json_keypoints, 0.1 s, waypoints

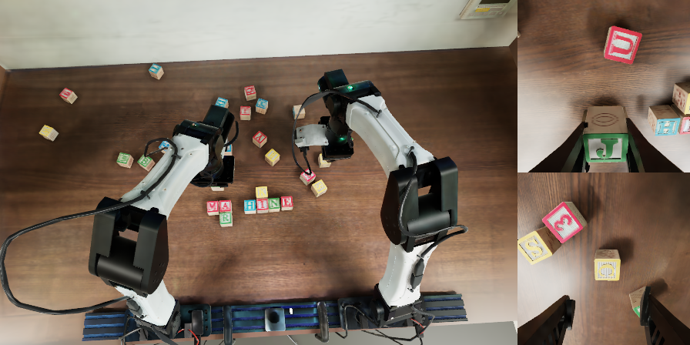R 392 -160 93, 2 0 -100, 100 2 2, 57. L 321 128 87, 1 0 -100, -5 -100 0, 30. Camera 22 31 908, 36 -1 -93, -4 -100 -1
{"right": {"points": [390.5, -159.7, 213.3, 353.9, -160.8, 92.8, 430.8, -159.0, 93.9]}, "left": {"points": [319.8, 128.9, 207.1, 320.1, 103.3, 87.2, 322.4, 153.6, 87.0]}}

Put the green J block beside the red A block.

{"right": {"points": [394.2, -161.2, 202.7, 356.3, -162.3, 82.3, 434.2, -159.9, 83.0]}, "left": {"points": [318.4, 121.6, 200.6, 319.1, 104.2, 80.7, 319.2, 138.2, 80.6]}}
